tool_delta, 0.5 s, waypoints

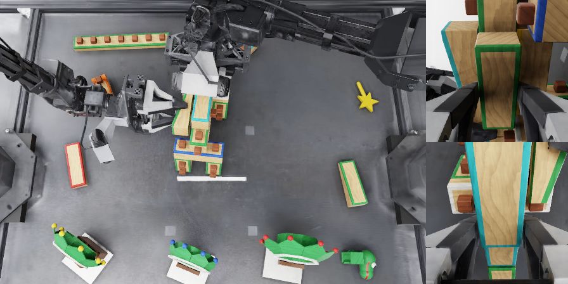R -10 697 339, -2 99 -12, -99 0 10, 31. L -58 696 272, 100 1 -9, -3 98 -18, 31. Camera 806, 0 96 29, 100 0 0

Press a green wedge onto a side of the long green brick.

R511512499495503504469 L506500510500503501469
